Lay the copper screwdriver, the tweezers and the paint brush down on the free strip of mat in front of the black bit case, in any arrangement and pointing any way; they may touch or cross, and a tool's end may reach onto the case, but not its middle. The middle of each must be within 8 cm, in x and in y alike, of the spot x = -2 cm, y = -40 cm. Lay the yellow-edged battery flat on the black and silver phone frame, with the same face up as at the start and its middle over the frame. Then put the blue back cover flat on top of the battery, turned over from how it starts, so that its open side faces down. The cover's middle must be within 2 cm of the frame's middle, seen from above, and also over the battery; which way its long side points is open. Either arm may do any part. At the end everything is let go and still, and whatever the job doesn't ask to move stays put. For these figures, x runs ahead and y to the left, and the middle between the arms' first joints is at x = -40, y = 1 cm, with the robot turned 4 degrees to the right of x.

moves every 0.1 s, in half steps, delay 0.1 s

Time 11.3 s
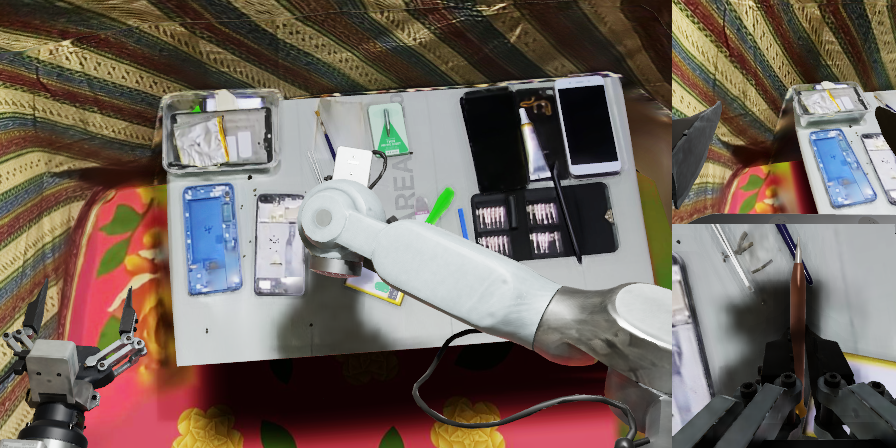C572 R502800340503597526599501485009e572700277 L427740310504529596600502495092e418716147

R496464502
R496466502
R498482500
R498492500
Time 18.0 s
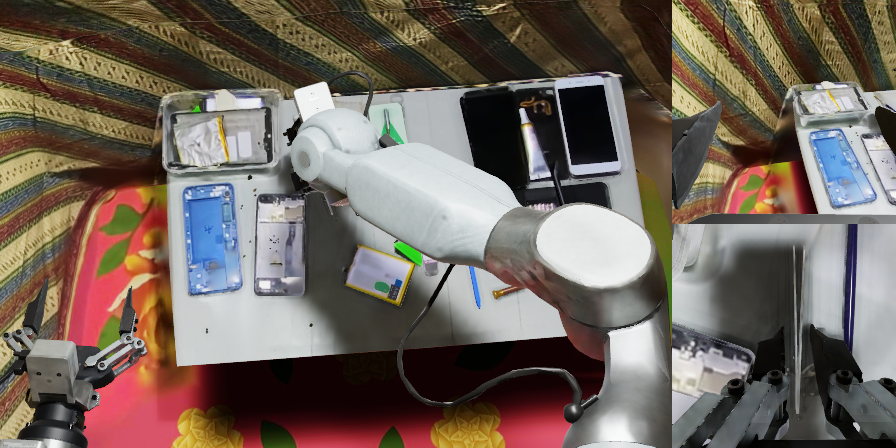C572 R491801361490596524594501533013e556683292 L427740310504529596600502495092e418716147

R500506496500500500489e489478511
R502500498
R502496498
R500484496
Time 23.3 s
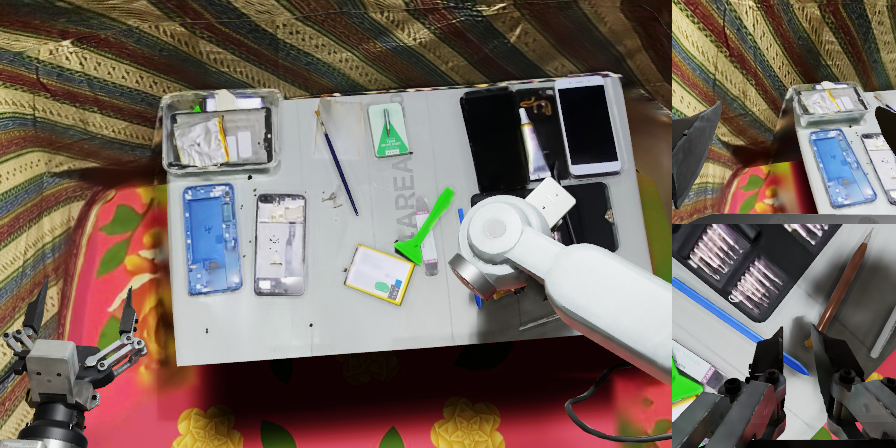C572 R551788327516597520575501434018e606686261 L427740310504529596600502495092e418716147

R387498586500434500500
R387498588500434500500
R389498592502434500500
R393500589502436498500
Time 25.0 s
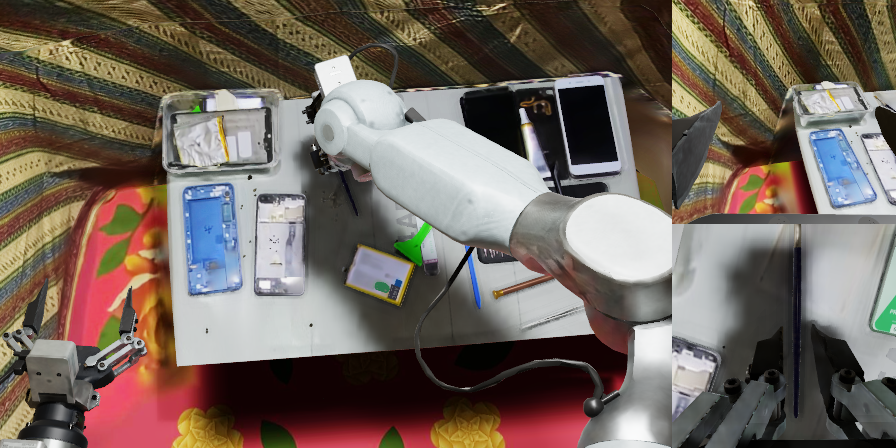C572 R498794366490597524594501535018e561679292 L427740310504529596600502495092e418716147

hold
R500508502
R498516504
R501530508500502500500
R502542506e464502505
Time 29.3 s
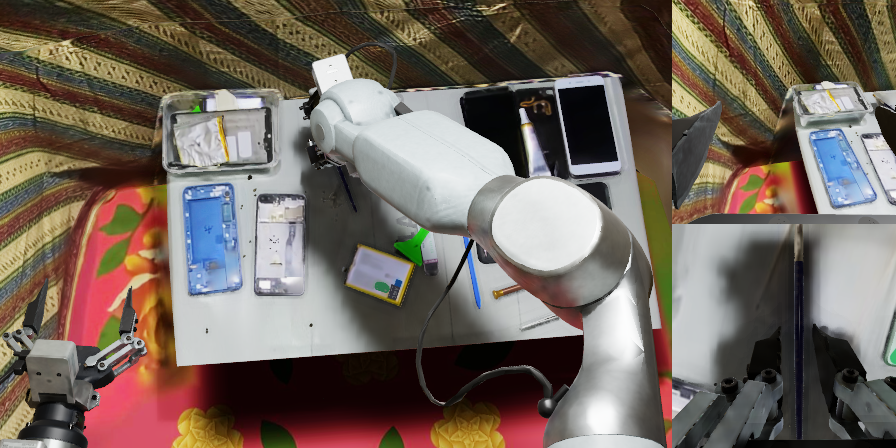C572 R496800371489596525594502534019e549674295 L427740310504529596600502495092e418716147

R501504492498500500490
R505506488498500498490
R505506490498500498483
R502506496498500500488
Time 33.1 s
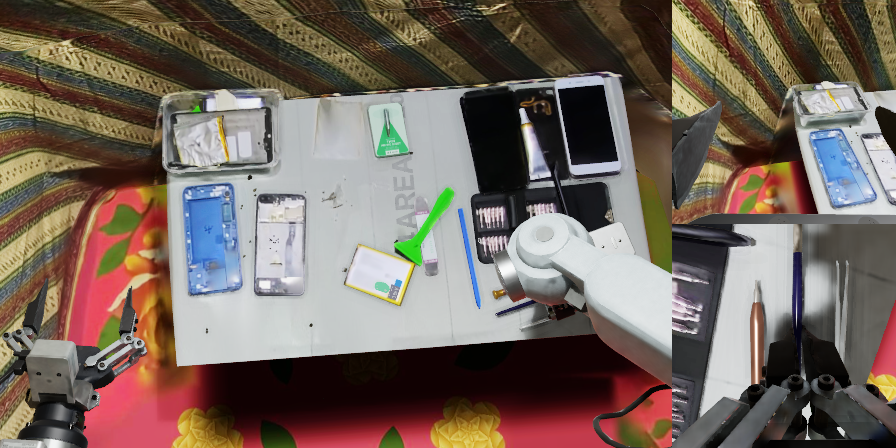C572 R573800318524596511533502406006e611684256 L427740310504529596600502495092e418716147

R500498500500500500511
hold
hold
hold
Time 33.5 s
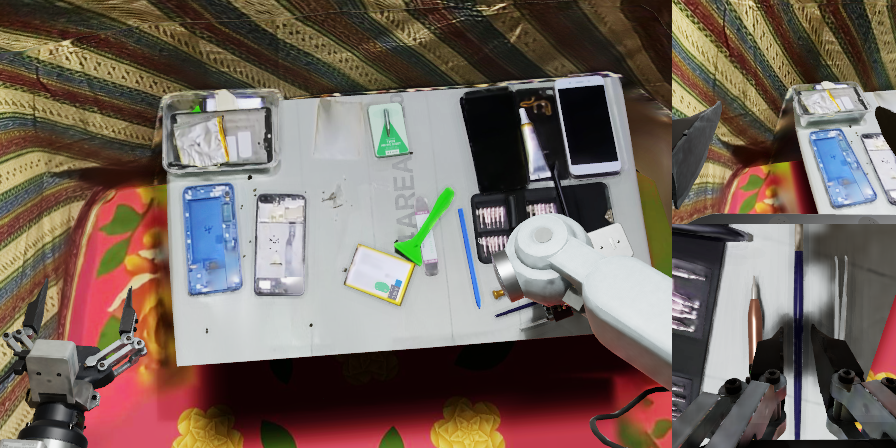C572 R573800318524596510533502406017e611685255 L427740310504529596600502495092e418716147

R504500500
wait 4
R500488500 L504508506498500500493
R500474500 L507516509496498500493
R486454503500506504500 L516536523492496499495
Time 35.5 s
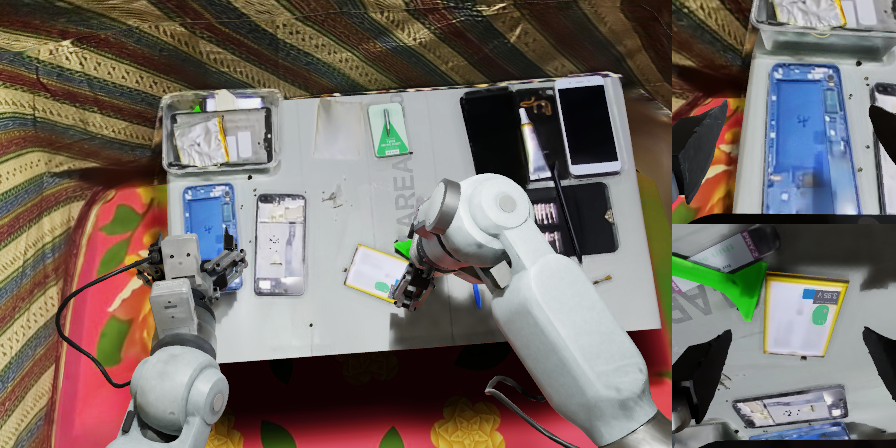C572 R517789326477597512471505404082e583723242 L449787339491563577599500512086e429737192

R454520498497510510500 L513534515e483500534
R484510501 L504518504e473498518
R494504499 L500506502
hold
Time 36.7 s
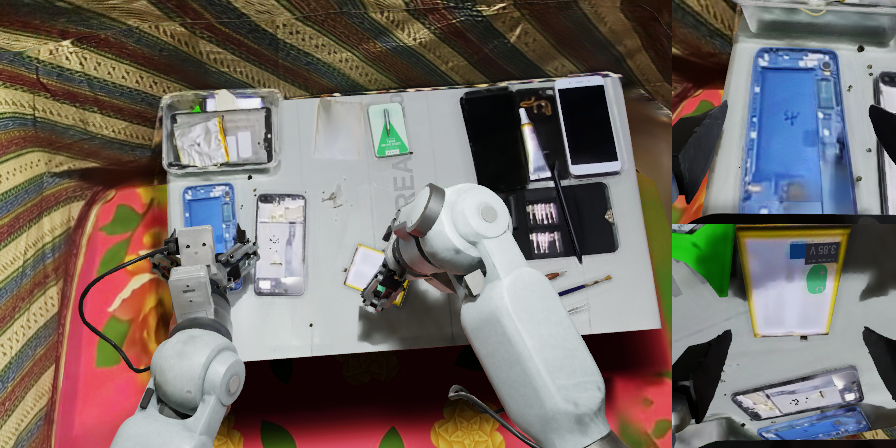C572 R509794327472595512464501407082e571730238 L451794343490565575599500512086e427738200

R483542507 L500544520e461494541
R484532503 L493536517
R490520503 L497526508
R496508504500498500488 L500512502500502498494e473494516
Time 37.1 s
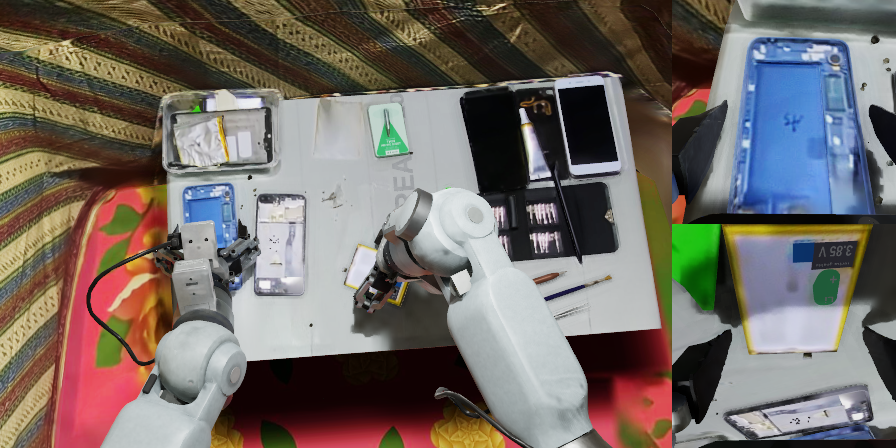C572 R507800328472595512464501407082e567731238 L451801346490565575599500512086e423737206

R496502502500498500488 L502504500500502498494e467492517
R498498502502498500480 L496500500500502502484
R498500500500498500486 L502498502500500500487
R498502500500498500481 L500500500500500500481
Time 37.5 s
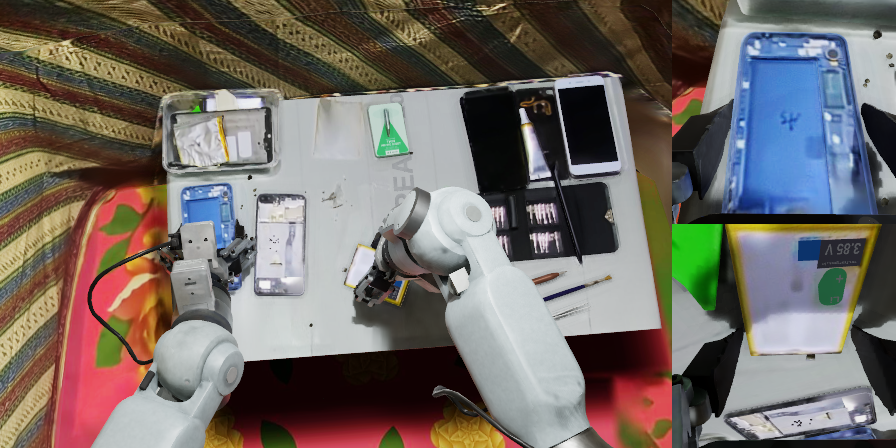C572 R507801328472595512464502407069e567731238 L451802346492565575599500512078e419736208

R500502498500498500484 L500500500500500500483e475494514
R498498496500500500485 L500496500500500500483e471492516
R494496495500500500485 L500492500500502502483
R491482493 L504480500
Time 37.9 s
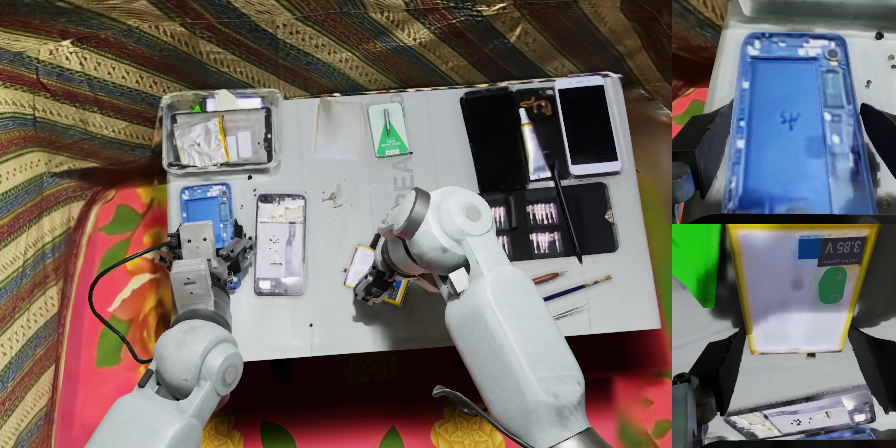C572 R506801328472595512465501406065e567731238 L451802346491565575599500512077e416736209

R487468493 L502468502
R488464495 L500464502e475492512
R488466497 L498466500e471490514
R494478500 L500478502
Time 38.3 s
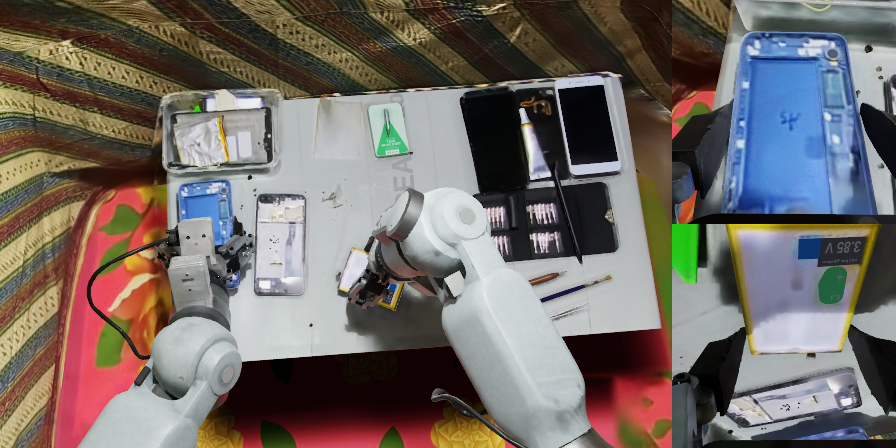C572 R504796326473595511465501406065e568731238 L451797346491566575599500512077e414735210

R494488502 L506492501
hold
hold
hold
hold
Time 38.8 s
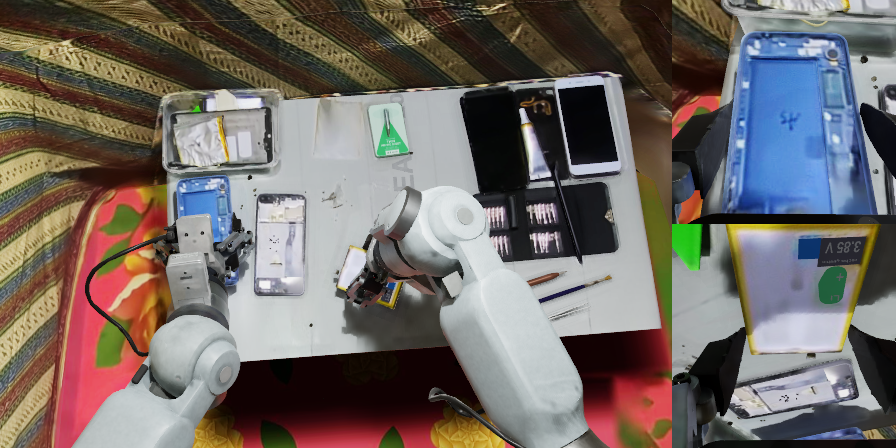C572 R504794326472595512465501406065e567731238 L451795346492565575599500511077e412734210

hold
hold
hold
R492496503500498500490 L500486498500498496490
R486492505 L500472498499496490490
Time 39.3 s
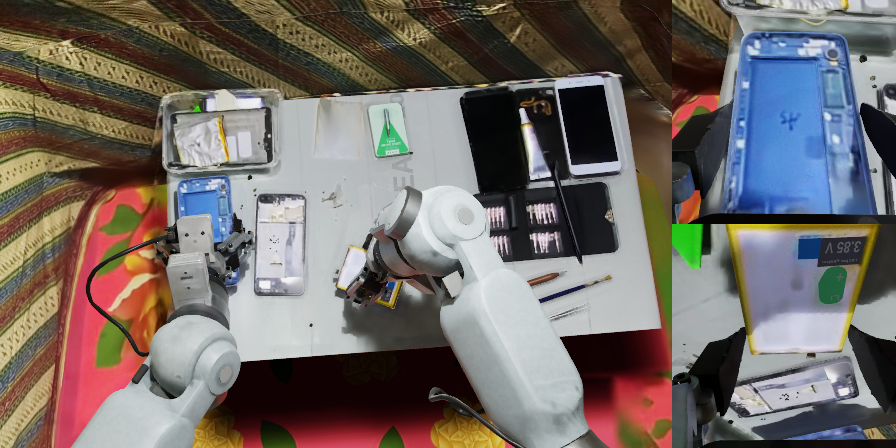C572 R503794326472595512465501406065e567731239 L451795346492565575599499511077e412734210

R467482513500490500490 L500464498501488470490
R449476516500484500490 L498462496502480452490
R434476524502478500490 L495462492501476442490e497500462
R424482524502474500490 L495456492503474436490e499500460
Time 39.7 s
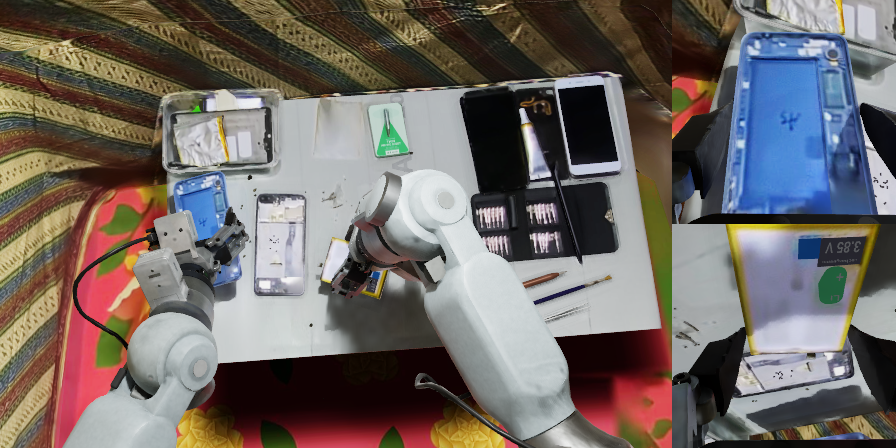C572 R496790329471595510472501404065e563729245 L451789345501567574594474522077e412735205

R422492527500474500490 L491456489503474436490
R424498526500476498490e464468571 L489460487501472436490
R436508521498480498490e471468563 L489460485501472436490
R450516520500482498490 L487460485503472436490e514498451
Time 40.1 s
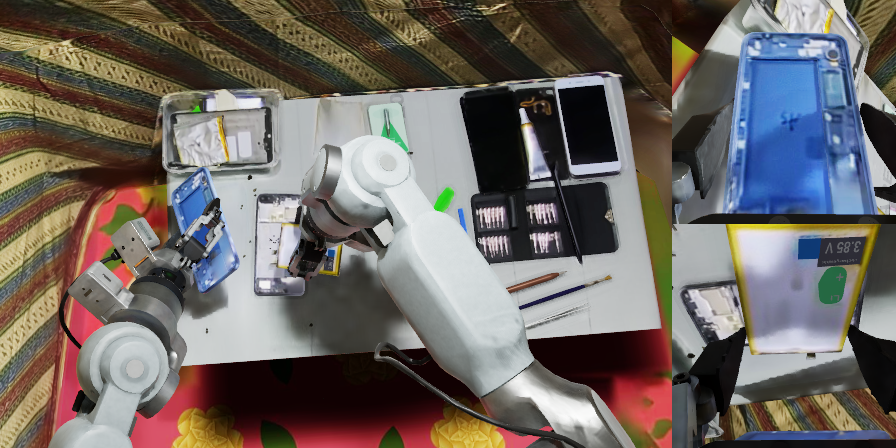C572 R480788333469595505489501401065e555725256 L451781343518562577566434537077e415735196

R463528513500486498490 L485464483503472436490e508496451
R467536509500488498490 L485466483503474436490
R478540506500492500490e490484523 L484466481503474436490
R486542503e500484520 L484468479501474436490
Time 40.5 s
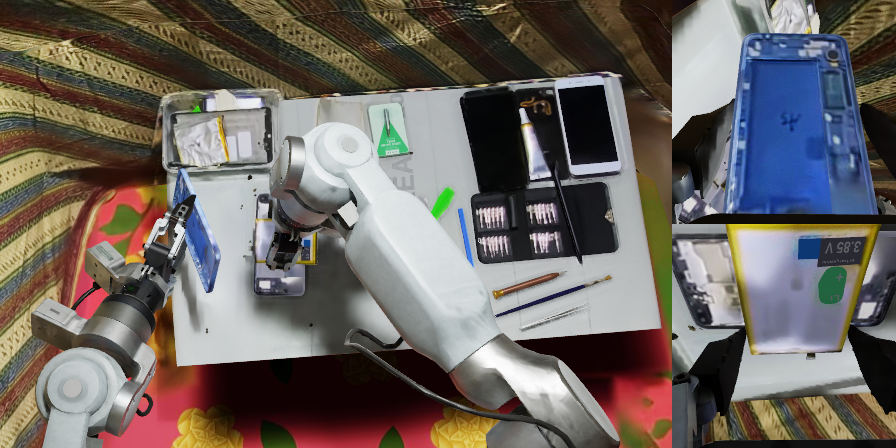C572 R473792336470595502498502400065e549722262 L449774340529550581525414544077e418735187

R504534504 L482468479501474436490e508492457
R504522502 L482466479501472436490e497488458
R498506502500500500516 L482474479499476444490
R498500500500500500516e507490511 L488474481501478446490
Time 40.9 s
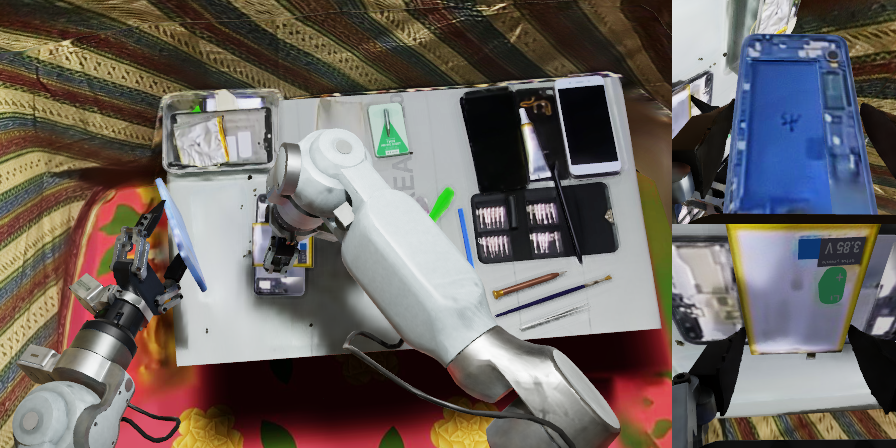C572 R471799336470595502499502400066e549720264 L447767335533533588468416544077e423734178

R498498500500500500513e509488513 L489480487503484462490e498492474
R504502504500498498505 L491490491500490478490e468488483
L498496494499496492490
L504496498
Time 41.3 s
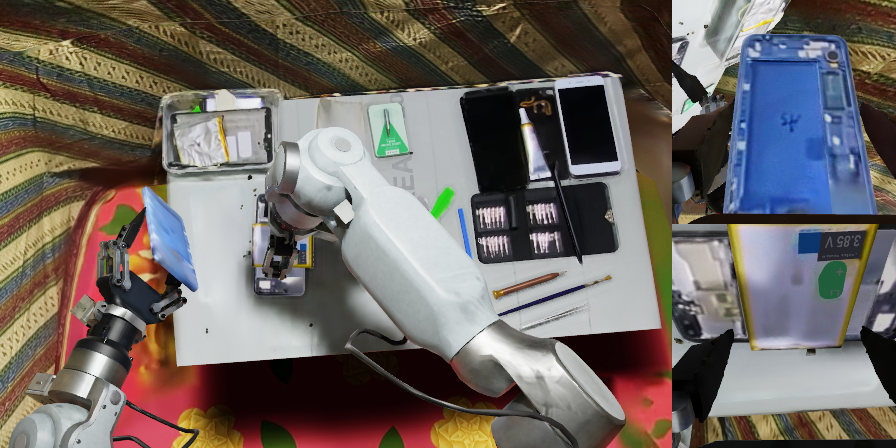C572 R471799336469595501499501400079e550719266 L444764333531525592445426539077e424732173

hold
hold
hold
R500486500502500500513
R500470500502500500513
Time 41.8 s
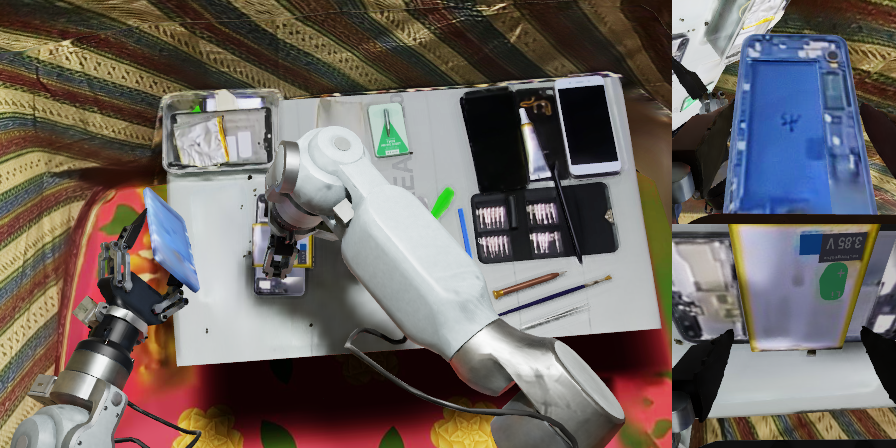C572 R471799337470595501500501400079e550719266 L445763333531525592444427538077e423732173

R498444498511484511510
R498426498520468520500
R495418490526458526500
R487414485529452530500
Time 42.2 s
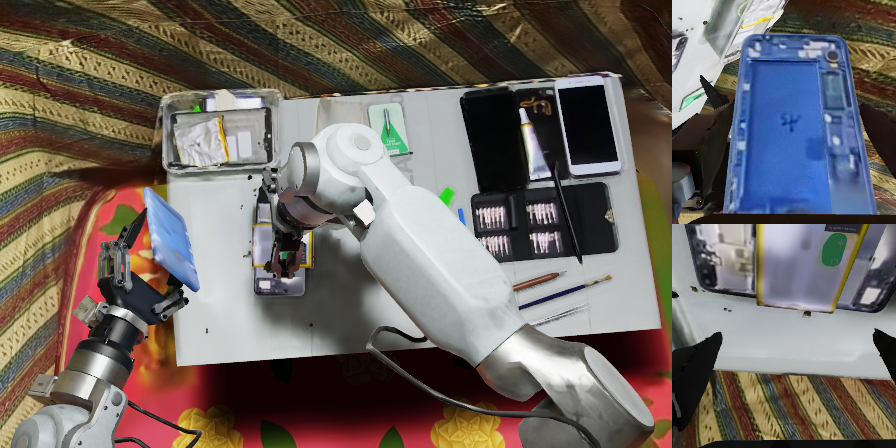C572 R470787336460591505515512402092e558719264 L445763333531524592444427538077e423732173

R482412477531450532500
R482414475531452532500
R479418468531452532500e527514466
R477420468531452532500e513516469
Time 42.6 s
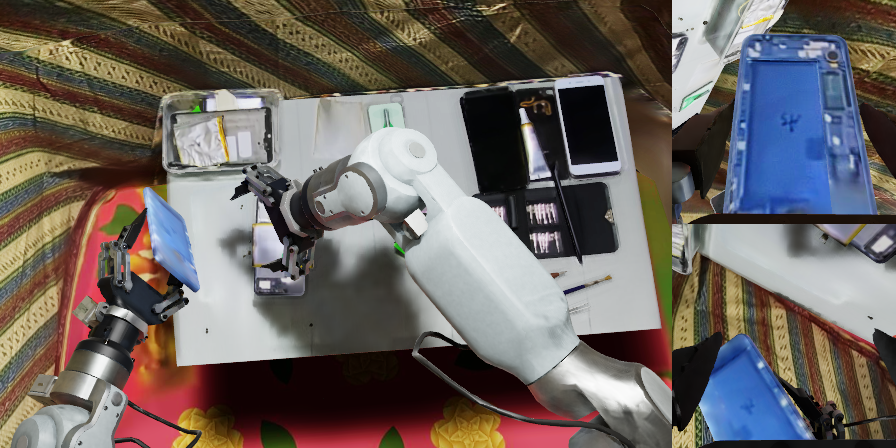C572 R466769331438578505543539419092e569719260 L445763333531524592444427538077e423732173

R473422466529452534500
R473422466529452532500
R476438472526460526500
R472446476522468522500e493498507
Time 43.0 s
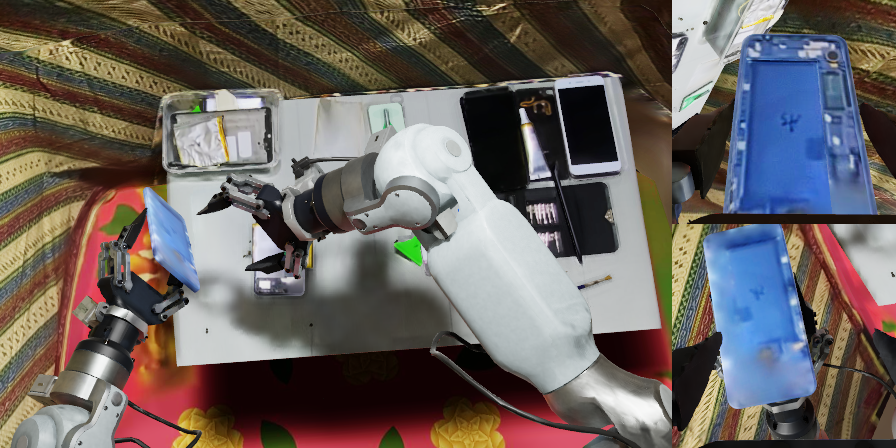C572 R460753323422562494555565448092e571720257 L445763333531524592444427538077e423732173

R473474484511482513500e486502505
R473496492504494506500
R486504497
R496502496
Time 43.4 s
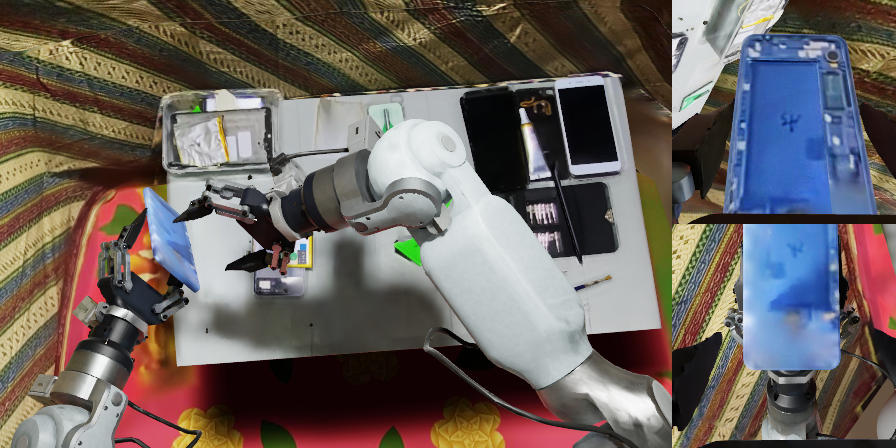C572 R455748320417556490555574460092e570720258 L445763333531524592444427538077e423732173

hold
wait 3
R494506497
R486508495
R471512490500498500500
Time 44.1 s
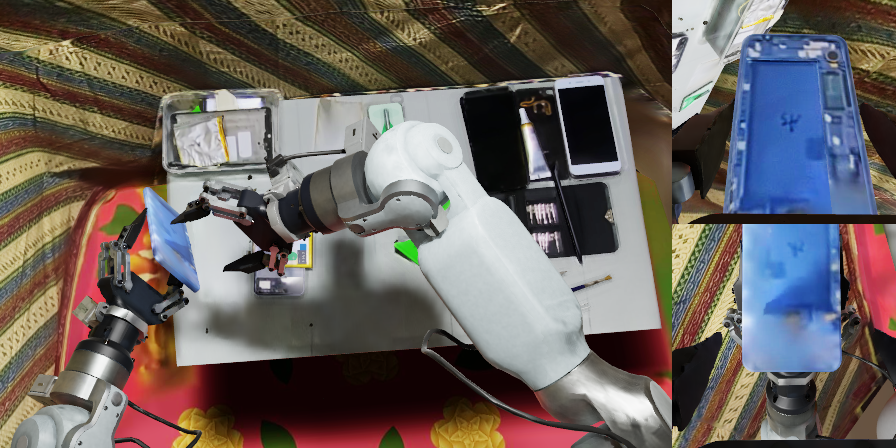C572 R455749320418556490555574461092e569720258 L445763333531524592444427538077e423732173

R461518489
R467516491
R477510492e497498506
R490506497500500500489e506494505
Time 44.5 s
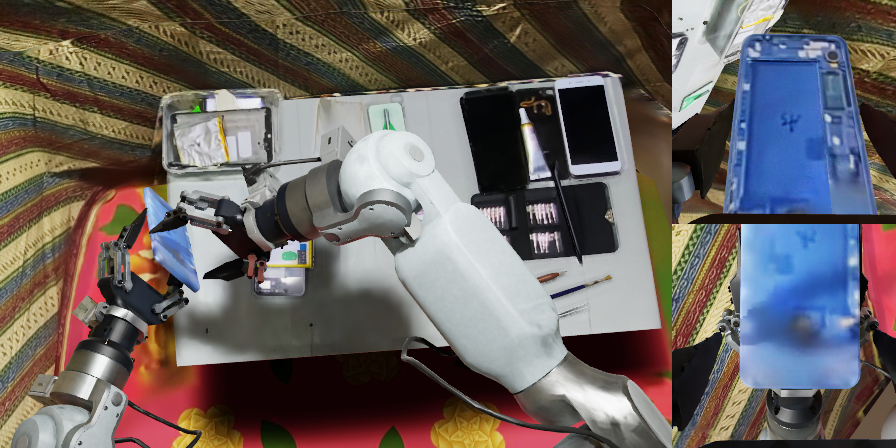C572 R448751318417555489555574461092e565722258 L445763333531524592444427538077e423732173

R498504500502500500489
R502500504502500500470
R504500502500500500476
R502498502500500500483
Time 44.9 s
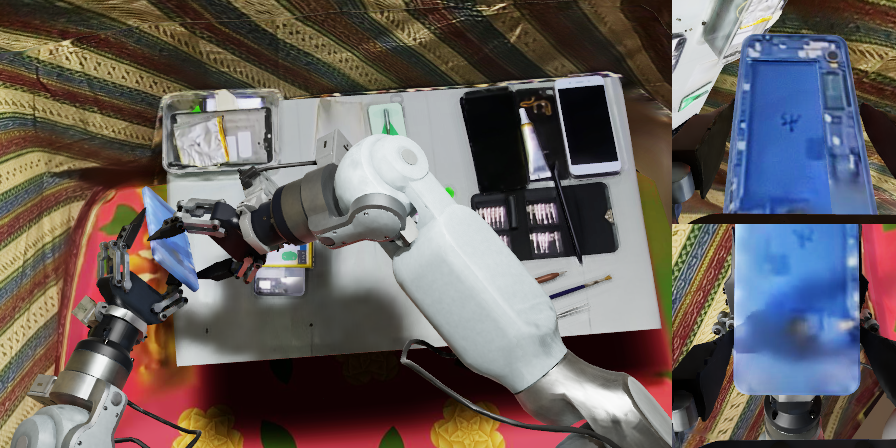C572 R447752318418556489555574462078e566721258 L444763333530524592444427538077e423732173

R500498502500500500483
R500498502500500500483
hold
L502502498500500500516
L500502498500500500516
R514492503504500496490 L497498490500500500513e457488492
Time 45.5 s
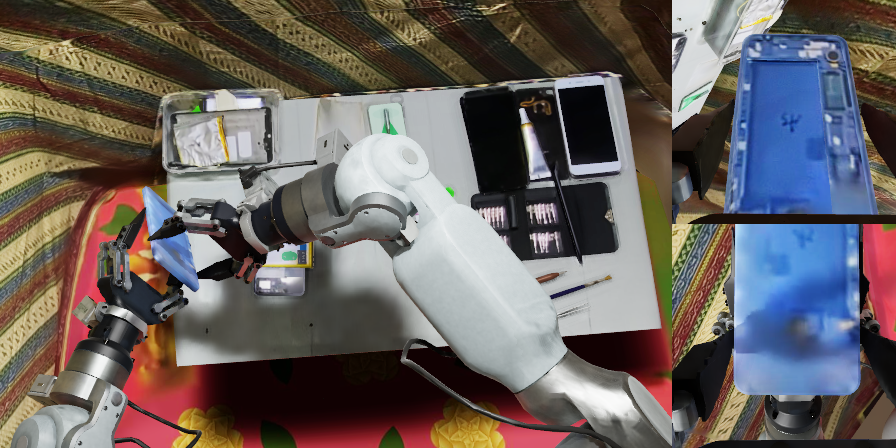C572 R447752318418556489555574462077e566721259 L445763333531524592444427538082e423732172

R526488504505500492490 L495494482500500500505e445482487
R547504510516498479490 L489492463
R559522515527498464490 L486486449
R566548517536496451490 L482486457
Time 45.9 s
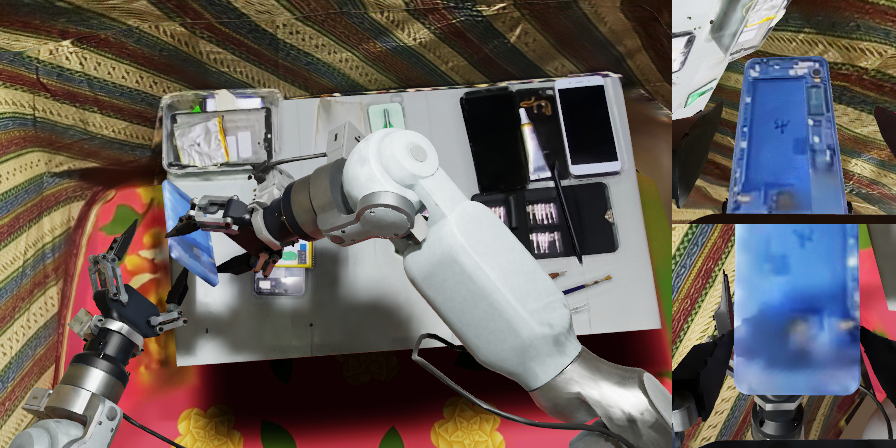C572 R455753320425566494564570468077e570719260 L444762327531525592444427539091e416729169

R563560515542494446490e534466523 L486486473e476480474
R559572511542494444490e526468526 L493490489e477488490
R557578509544492444490 L498496496
R545586504542492444490
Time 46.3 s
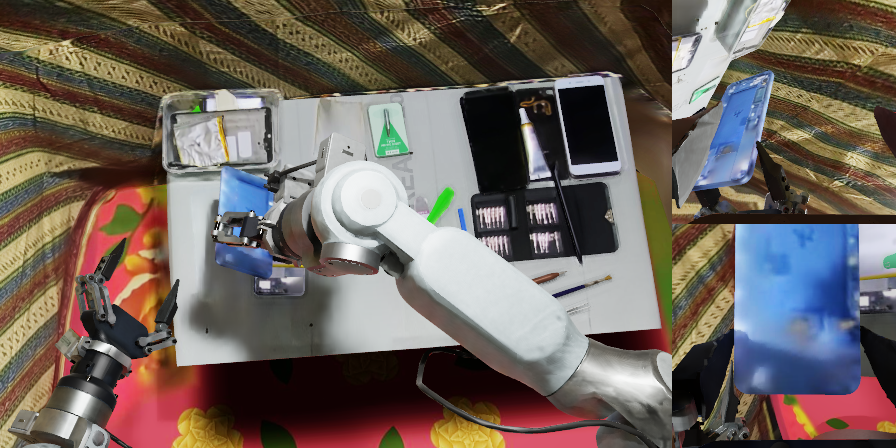C572 R469767325457589517588545487077e574714264 L442760322531524592444427538091e413725163

R534590499540494445490
R517592493536494449490
R511596489530496451490e437516509
R505578488516498471490e456508508
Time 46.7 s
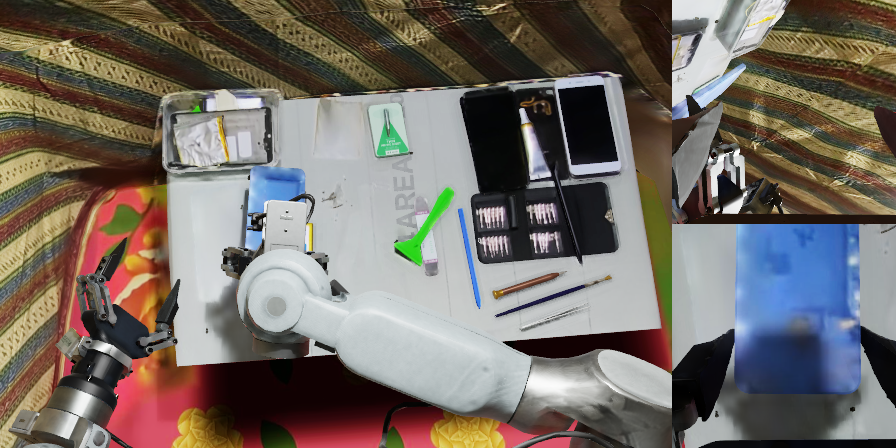C572 R476784327492590543600510499077e567716265 L442760322531524592444427538091e413725163

R501554494505498490490
R506524505
R500510498
R496502496
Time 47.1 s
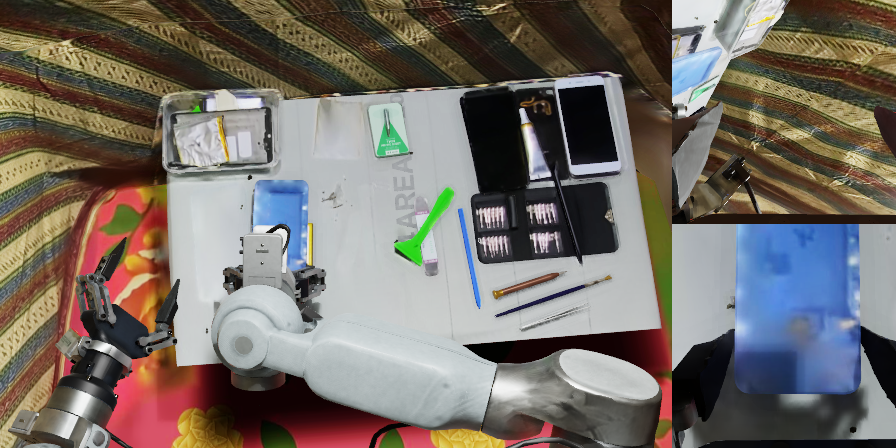C572 R477793327499588547600501500077e562717265 L441760322531524592444427538091e413725163

R498502498
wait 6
R500512498
R500524498
R502530498
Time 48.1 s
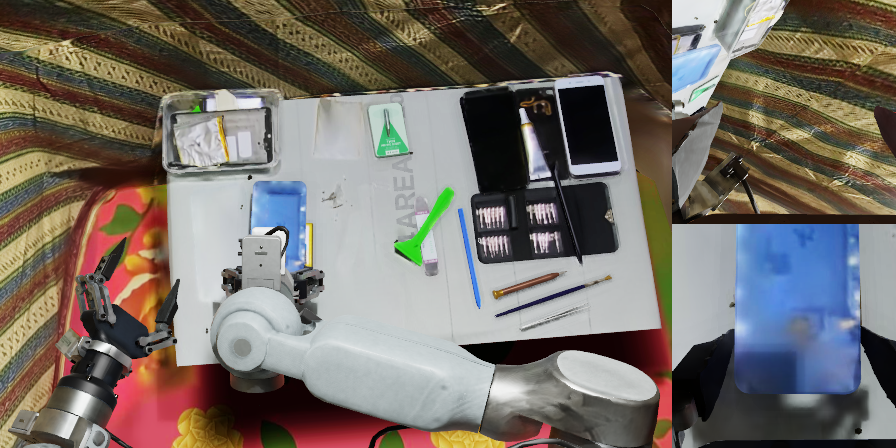C572 R476795326499588548600501500077e562717265 L441760322531524592444427538091e412725163

R502528500
R502516500500500500516
R502506498500500500516
R500500500500500500513e503492510
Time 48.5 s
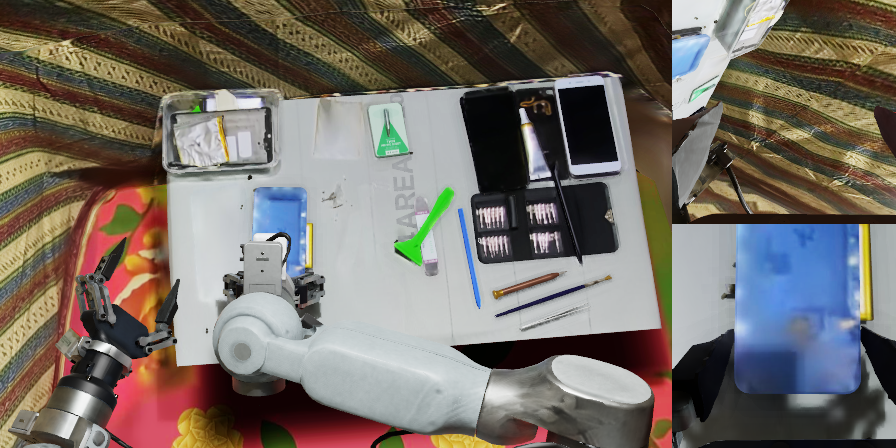C572 R477799326499588548600501500083e561718264 L441760322531524592444427538091e412725163

R502500500500500500505e503492510
R502498506
R504498504
hold
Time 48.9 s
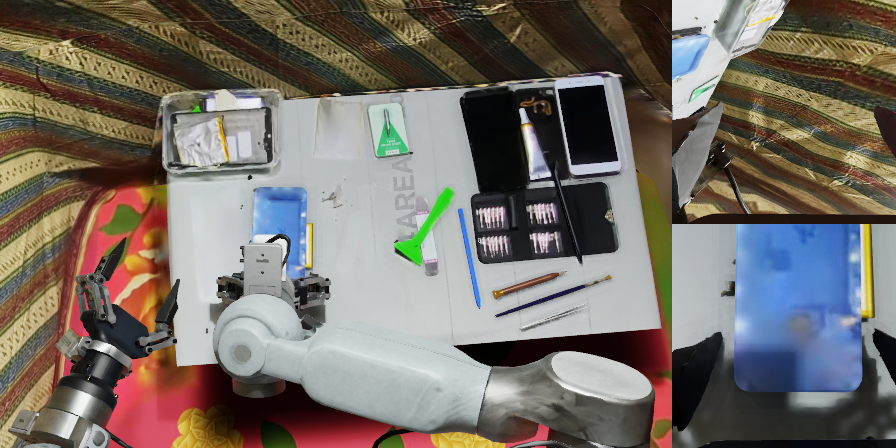C572 R476800326499588548600501500092e561718265 L441760322531524592444427538091e412725163

hold
R500488502
R500476500
R498444498
R498420496
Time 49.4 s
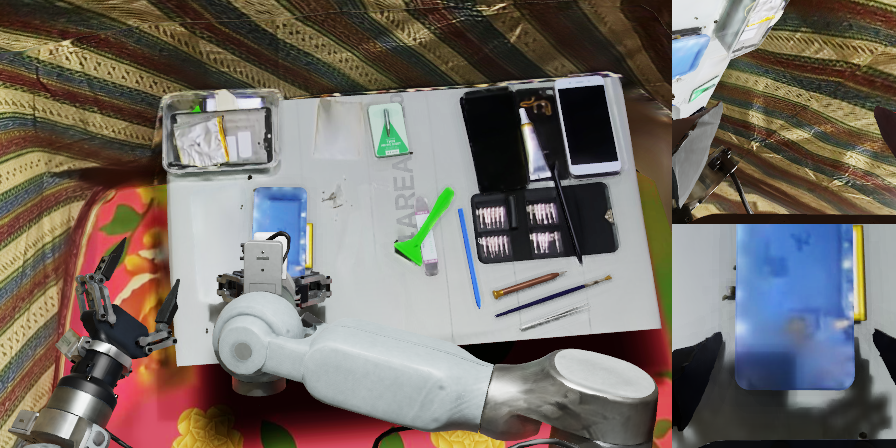C572 R477796326500588547600501500092e562717266 L441760322531524592444427538091e412725163

R494406495
R493408489
R493432489
R493456493e506472526
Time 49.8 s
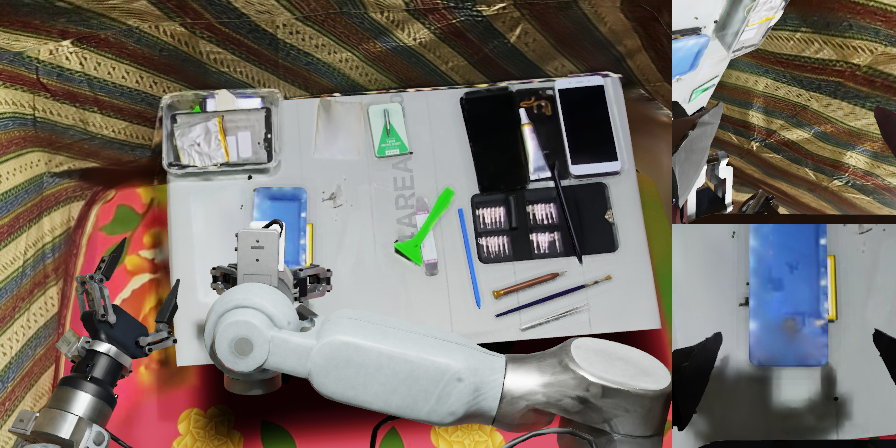C572 R477781324500588547600500499092e564714268 L441760322531524592444427538091e412725163

R500482494e506476522
R502492502
hold
hold
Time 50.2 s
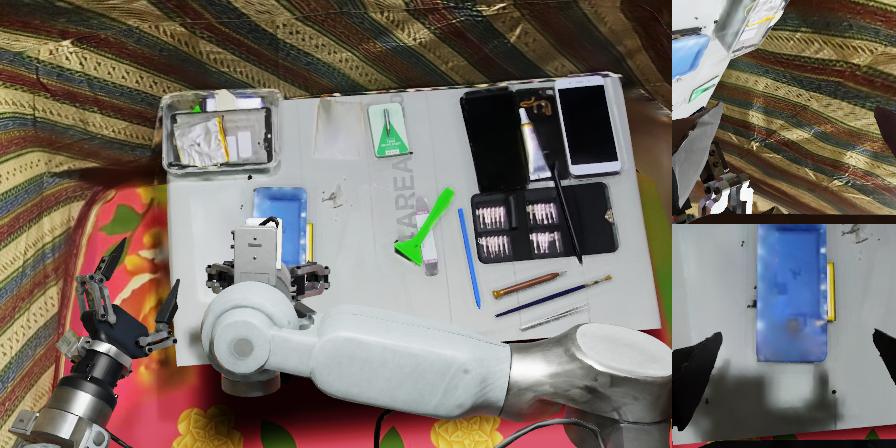C572 R477776323499588548600501500092e565711271 L441760322531524592444427538091e412725163

hold
hold
hold
hold
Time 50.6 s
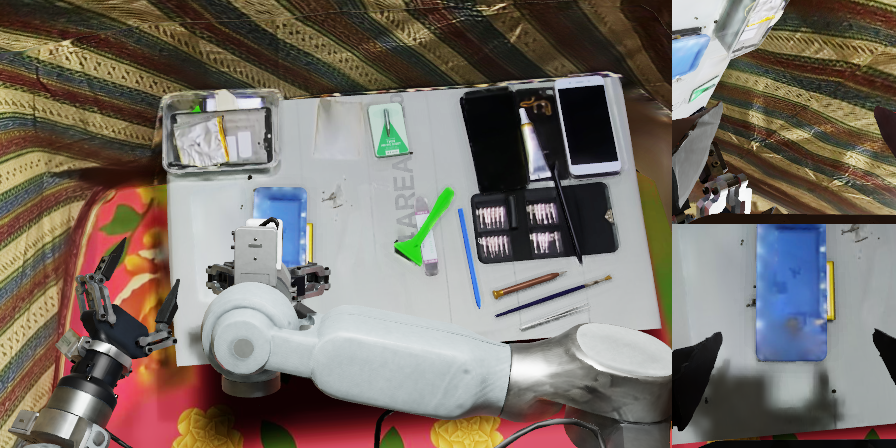C572 R477776323499588548600501500092e565711271 L441760322531524592444427538091e412725163

hold
hold
hold
hold
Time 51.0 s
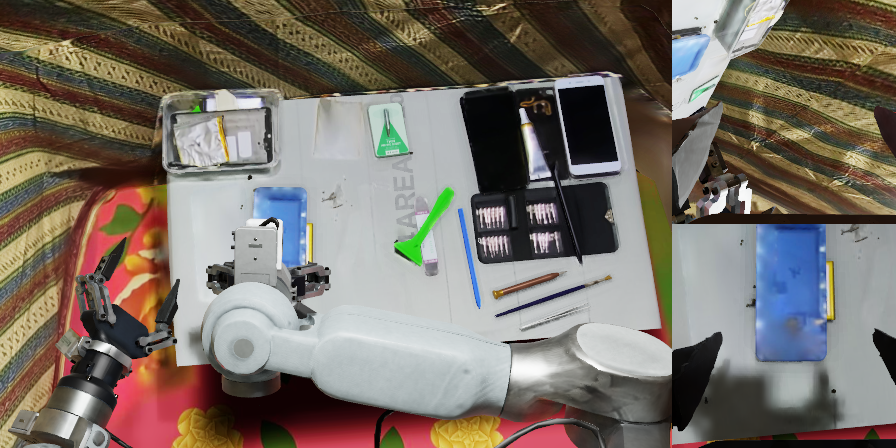C572 R477776323499588548600501500092e565711271 L441760322531524592444427538091e412725163

hold
hold
hold
hold
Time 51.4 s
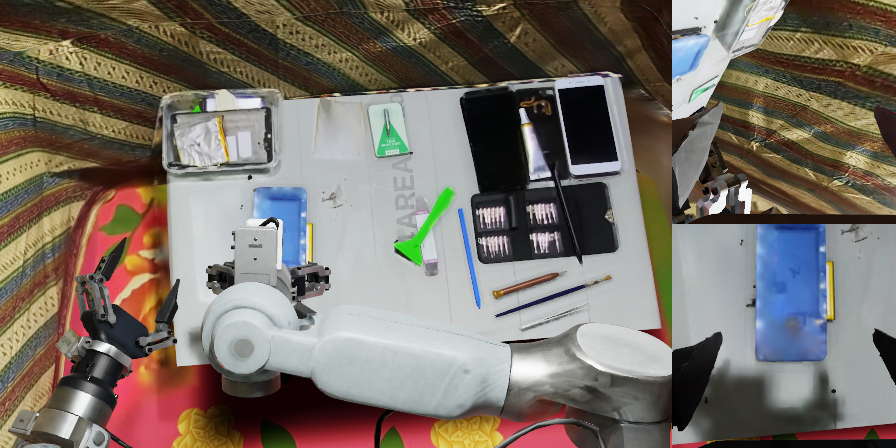C572 R477776323499588548600501500092e565711271 L441760322531524592444427538091e412725163

done
